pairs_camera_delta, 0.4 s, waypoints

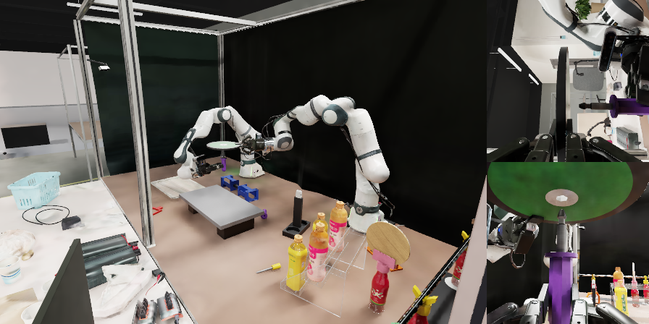R -129 23 1708, 86 -17 -47, -43 24 -87, 28. L -37 -105 1685, -98 4 -19, -2 96 28, 11. Camera 755, 0 -96 -28

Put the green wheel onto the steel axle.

R: position x=+0 y=+0 z=+0 rotation rx=+0.0 ry=-0.1 rz=+0.0 grip=-28 | L: position x=-7 y=+3 z=-1 rotation rx=-0.7 ry=+0.8 rz=-1.8 grip=-11
